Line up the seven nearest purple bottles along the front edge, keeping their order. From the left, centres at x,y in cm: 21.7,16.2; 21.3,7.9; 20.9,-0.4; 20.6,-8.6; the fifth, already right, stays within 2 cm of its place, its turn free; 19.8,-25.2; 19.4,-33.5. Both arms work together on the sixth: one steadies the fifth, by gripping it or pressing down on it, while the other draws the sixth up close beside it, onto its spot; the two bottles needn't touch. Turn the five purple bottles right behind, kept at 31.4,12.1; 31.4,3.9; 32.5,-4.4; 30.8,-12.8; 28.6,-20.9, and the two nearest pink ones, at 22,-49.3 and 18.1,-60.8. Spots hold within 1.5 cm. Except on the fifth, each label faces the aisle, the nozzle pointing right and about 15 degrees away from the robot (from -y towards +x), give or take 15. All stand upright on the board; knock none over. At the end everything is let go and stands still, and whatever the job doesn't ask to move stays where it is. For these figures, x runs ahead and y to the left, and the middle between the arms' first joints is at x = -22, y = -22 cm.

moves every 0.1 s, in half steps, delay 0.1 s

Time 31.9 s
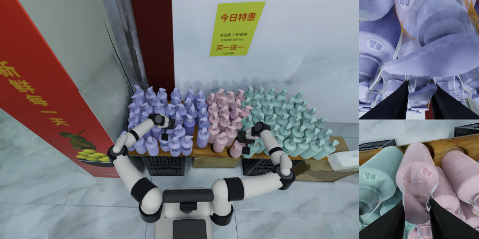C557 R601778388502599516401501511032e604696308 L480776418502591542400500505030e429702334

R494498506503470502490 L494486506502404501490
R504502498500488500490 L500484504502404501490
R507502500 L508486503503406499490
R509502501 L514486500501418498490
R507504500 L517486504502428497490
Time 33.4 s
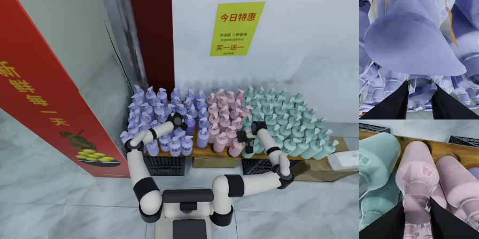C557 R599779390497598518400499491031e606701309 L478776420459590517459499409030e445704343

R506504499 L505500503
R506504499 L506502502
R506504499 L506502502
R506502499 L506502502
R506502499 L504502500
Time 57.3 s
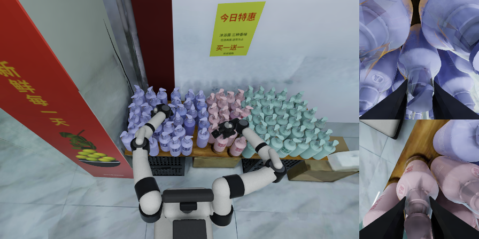C557 R571781397493600496453500588032e602704316 L458779421481597488542497409032e452704345

R498498503 L496500507e514490500
R498498503 L497498508
L498500506
L498500503
L498500503
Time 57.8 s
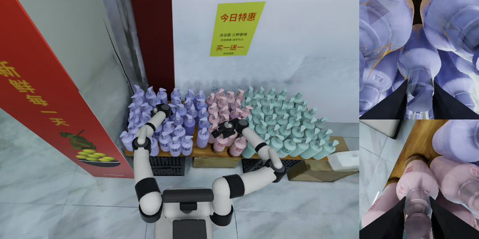C557 R571781398492600496453500588033e602704317 L458779421482598489544498410032e454704345

L497500505
L497500505
hold
hold
hold
R500500500500500500517 L499500502502500501518
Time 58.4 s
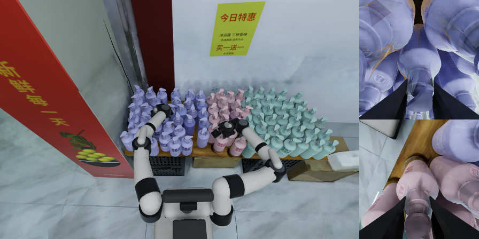C557 R571781398492600496453500588033e602704317 L458779421481598489543498410032e454704345

R500500500500500500517 L499500502502500501518
R501500498500500500514 L498500499500500500514
R504504493
R504504493
R503502495
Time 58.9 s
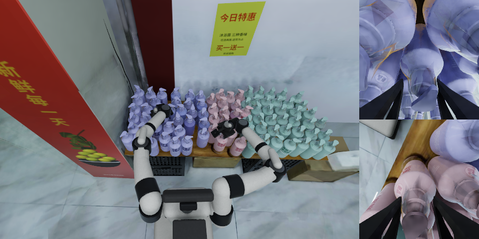C557 R570780399492600498453498588047e602704317 L458779422481598490543500410048e454704345

R502502497
R504484498 L503484499
R504468498 L501470498
R504448498 L500448500
R498434499 L498438499
R482438505502496497500 L496448491499512497500
R467450510505492492500 L497462482499524497500
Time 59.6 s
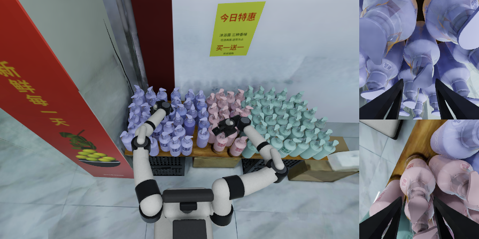C557 R571772398493600497453499588047e602701316 L458769422480598491541500409048e452698343

R427472518511484483500 L485478460500552496500e422450451
R395482528516478475500 L475484446502574494500e397444427
R369496528516472475500 L468484435501586491500
R371506527518474476500 L464484434502588489500
R409508520515482481500 L466492431499590490500
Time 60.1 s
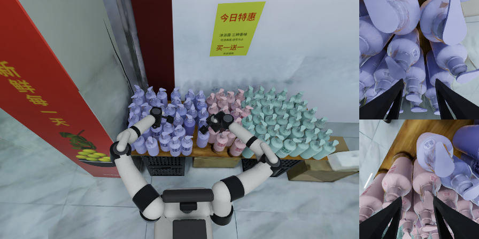C557 R552766405510599509441498581047e596700323 L458765409484599502481499402048e434687329

R434506510508486488500 L466498431498590492500
R471500505503494495500e479486515 L470502436497586493500
R492500502e486480503 L474506436496584495500
R501496503 L481508455498560496500
R496496502 L488506471498538496500
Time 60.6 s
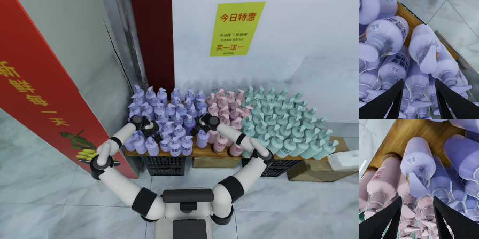C557 R541768406517597515434500575047e590700329 L453765394494600508420500440048e421684314

R493498500 L496504488498516499500
R496500500 L498504496
R497500501 L496500502e491508499
L495500504e491508499
L496502502
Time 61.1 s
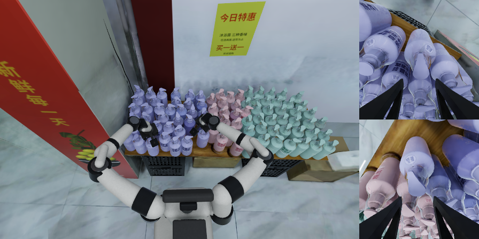C557 R541767407516597515435499576047e590699329 L452765390497600507411500455048e419684312

L494504501
L498500503
hold
hold
hold
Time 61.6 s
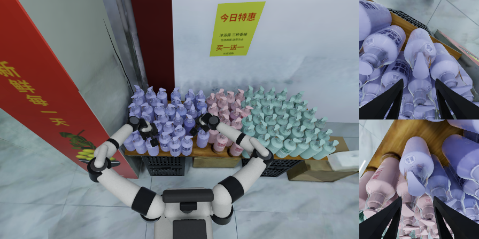C557 R540767407516597515435499576047e590699329 L452766390496600507411500454048e418685312

hold
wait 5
R501520498 L497522501
R501540498 L497542501
R502558497 L501562498
R503568495 L504566498
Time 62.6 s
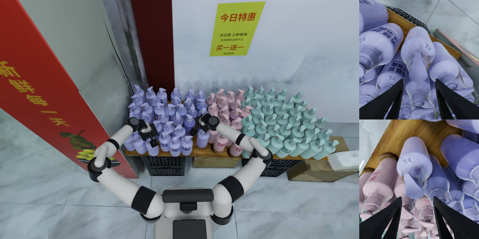C557 R540770407516597517435497576047e590700330 L450770391495600508412500453048e418686313

R504552498 L508554495
R501532498 L505536496
R502514501501500498474 L503514499501500498474
R501508498501500498474 L502506501501500498474
R502508497499500497484 L503502499500502500484
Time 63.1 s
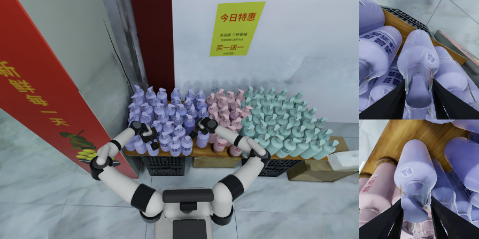C557 R540778407516597516435498576035e589704331 L450779391496600508411500453035e418690316

R502508497499498497491 L503502499500502500490
R502508497498498499492 L501504498500502500490
R502508497498498499492 L501504498498502499490
R502498497 L501496498
R502490497 L501486498
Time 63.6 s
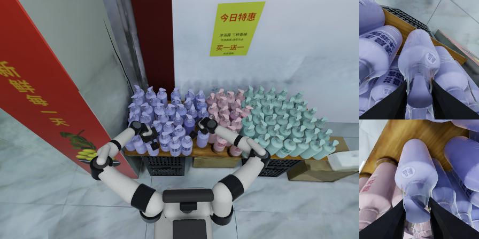C557 R540778407516597516435498576031e589704331 L450779391496600508411500454032e418690316

R499484494500490500490 L500480500500490500490
R498478492500478500490 L501480498499480497490
R494484484500452500490 L500480504501454498490
R491486480501432498490 L497484505500434500490
R487488475503416499490 L496484510502416501490
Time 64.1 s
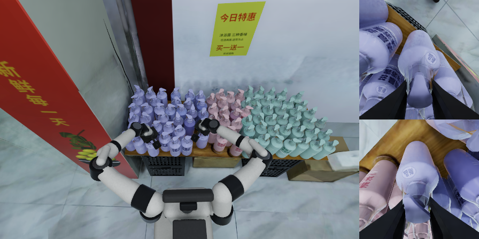C557 R539778404512598518418500558031e591703330 L450779390495600505424500435032e418689315

R487490473502408501490 L496484510502408501490
R487490473502406501490 L499484509502406501490
R487488475502408501490 L505484510503406499490e510512525
R489488476502408501490 L511484512503416499490e510518530
R486488477502408501490 L511486512502426497490
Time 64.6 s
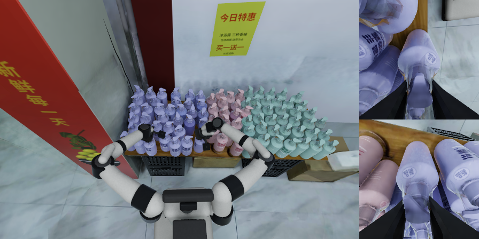C557 R534778395495598521403500477031e592704328 L447778391490599499497499400032e419689318

R481488481502422501490e504564519 L511492509502450497490
R477490481501436503490e504578517 L508494514504470498490
R477494488500460504490 L503496514504486498490
R481498493501478503490 L504500509503494499490
R488502497501490503490 L502502508
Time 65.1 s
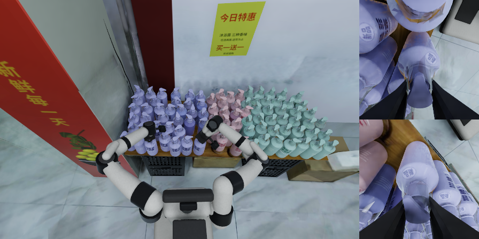C557 R533778391486598515429501430031e593717331 L448779392492600496529499404032e421693323

R490502501502494504490e499482497 L502504508
R494504498e500468496 L502504508
R498506496 L500504507
R503504499 L501504506
R499506497 L502504504
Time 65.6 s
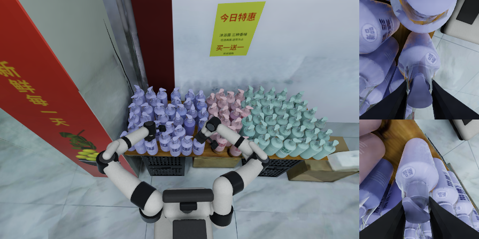C557 R531778391484597517432501427031e593715331 L448779392491600497529500404032e421693323

R501506498e498480499 L502504504
R499506497e498480499 L502504504
R503506495 L502504504
R505506496 L502504504
R505506496 L502504504
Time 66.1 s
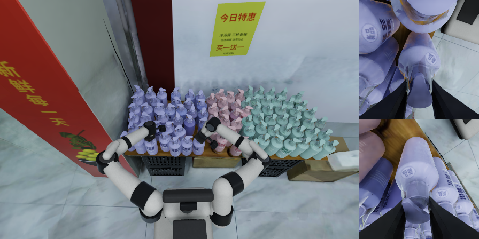C557 R530778392483597517432501427031e592713331 L448779392491600497529500404033e421693323

R503506495 L502504504
R502506494 L502504504
R500506496 L502504504
R500506496 L502504504
R500506496 L502504504
R502506497 L502504504
R502506497 L502504504
R503506495 L502504504
R503506495498502499519 L502504504501498498517
R502506497498502499519 L502504504501498498517
R500504496497500501515 L502502501501500498513
R498492503
R499494502 L502496501
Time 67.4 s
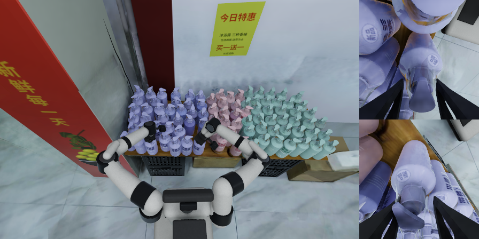C557 R531780390483597515432500427048e592713331 L448780393491600498530500404047e421694323

R501496503 L503498499
R500496504
R501482503 L503482499
R501466503 L503468499
R500448500 L500448500
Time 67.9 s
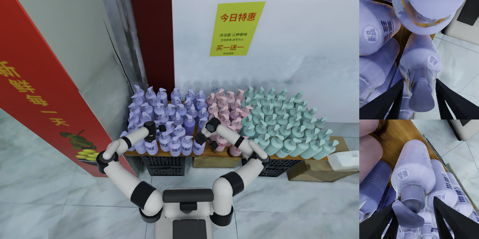C557 R531779390483597515432499427048e592712331 L449779393492600498530500404047e421693323

R501432503e493440493 L498434499
R502444504501508498500e489432491 L492442512
R504458505501514498500 L487456525500500500500
R505476508500530496500 L468474558500496500500
R505490503497546493500 L457484582
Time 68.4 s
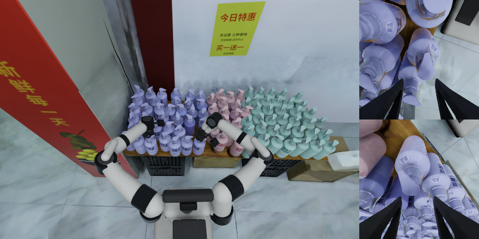C557 R530767390484597515427499432048e590700330 L446766397492600497531500405047e423688322

R505488508495566492500 L456496595500498500500
R497480512497580493500 L457518586
R500480512494588494500 L471524560494498501500
R500482507493592496500 L485520535
R501486506491594499500 L498510515
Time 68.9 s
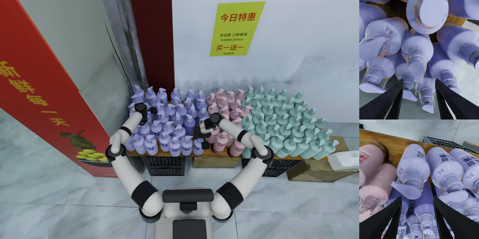C557 R531767391497599514400498493048e585687326 L436765417492600498534501406047e430694331

R502492501488594500500e508494488 L500504504
R500496496489592502500e510502492 L497502498
R503500495490594505500 L497502498
R505504496490596508500 L497502498
R500504496490594508500 L497502498
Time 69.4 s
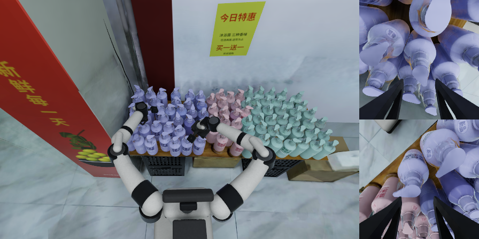C557 R531765392501600505431498572048e585685324 L436766418492600498534500406047e431695333

R496504495495592508500 L497502498
R489502498496590510500
R488504497498584511500e499528523
R489502502501576510500e506540528
R494514491497552508500
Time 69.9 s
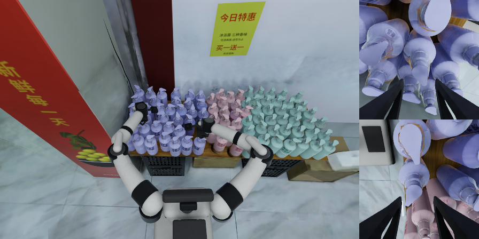C557 R532765393494600504507497600048e584687327 L436766418492600497533500406047e431695333

R495514492498532503500
R494508494499514502500
R491498499
R494498498
R494500498
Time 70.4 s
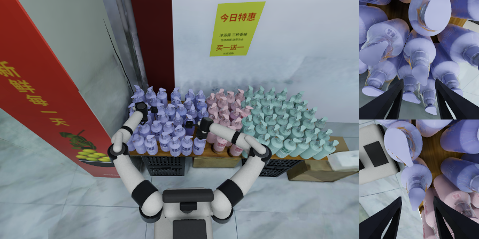C557 R532767392493600504528498596048e585692330 L436766418492600497533500406047e431695333

R494500498
R494500498
R496500500
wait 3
R504522498 L500522500
R507542497 L501544498
R507560497 L501562498
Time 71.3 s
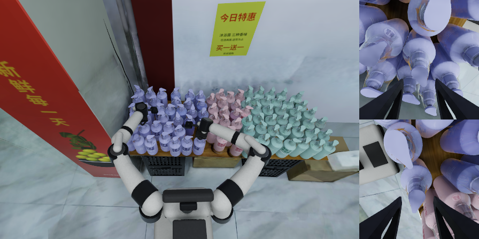C557 R531769392492600505527498596048e585693330 L436768418492600497534499406047e431696333

R506564499 L504566500
R504550498 L506546502
R506534499 L502530501
R508514505501500498474 L500510504502500501474
R507506507501500498474 L500502504503500502474
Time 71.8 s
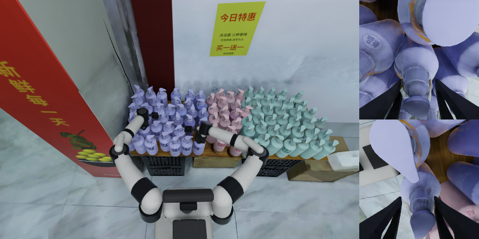C557 R531779391491600503527499596043e586699332 L436780417493600495534498406042e431702335

R505504503501500498484 L502498504503500499485
R504504500501500498491 L504496505503500499490
R504504500500500500491 L504498505503500499490
R506504502498500499491 L504496505503500499490
R504496500 L502488504
R504486500 L502482504
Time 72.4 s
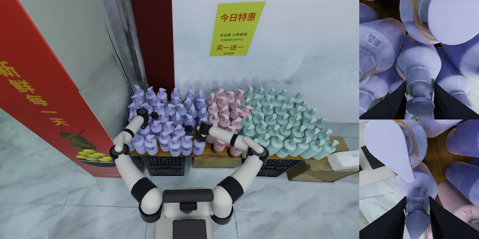C557 R531779392491600504526499596032e586699332 L435781417492600496534499406032e431702335

R506482499501490498490 L505478503502488501490
R504478498500478500490 L507472504502476501490
R502478501502452501490 L509472508503452499490
R503482502503430499490 L510472514503432499490
R502484504503422499490 L512480515504442498490
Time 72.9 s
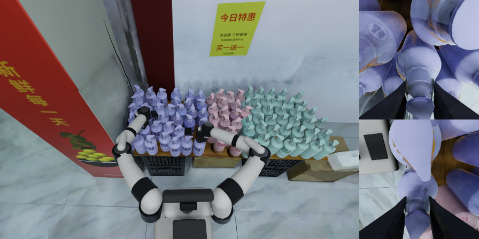C557 R531779390491600500501500600032e586696330 L435779416492599493556499417032e434703338

R504484505503422499490 L514494511503462499490
R509488508503446499490e514504490 L510500506503484499490
R511492509504468498490e513508494 L501498506503494499490
R508496510503488499490 L500494507
R505500508 L500496507
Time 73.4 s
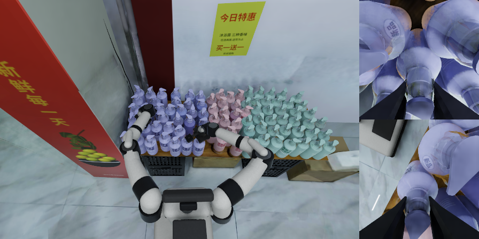C557 R530779389492600495453500588032e589695327 L437781417494600492573499432032e440705342

R503500507 L501498506
R503502507 L500500504
R505504508
R505506508
R506506506 L497498501
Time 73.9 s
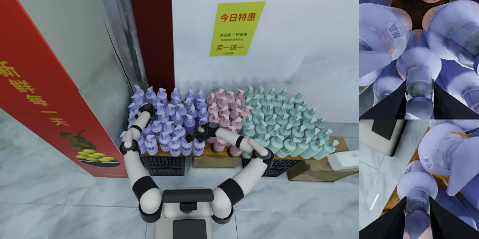C557 R530779390492600496452500588032e589695327 L438781418495600493573499432032e440705342

R507504507 L497498501
R505502508
R505502508
R505502508
R506502509
R505502508
R505502508
R505502508
R506502509
R505502508
R505502508
R505502508
R505500508503500499518 L500498500500500500518
R505500508503500499518 L500498500500500500518
